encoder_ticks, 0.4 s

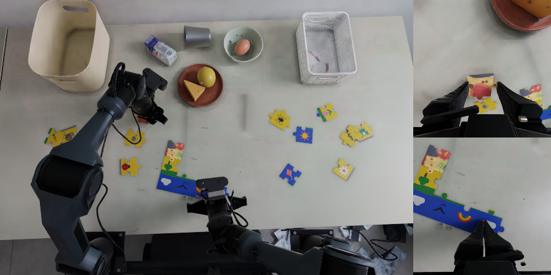R joints 76 106 -46 -40 32 103, 156 -20 16, 38 6 -92, 10 -99 -2, 0. L joints -16 128 -91 -1 60 21, 408 184 33, 0 0 -100, -60 -80 0, 62. Camera 156 7 834, 21 -1 -98, -1 -100 0
2909,3259,1522,1597,2411,3223,0,1868,3501,1012,2040,2736,2290,62

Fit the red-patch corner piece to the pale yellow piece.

2909,3270,1517,1609,2418,3212,0,1860,3503,979,2035,2767,2286,60
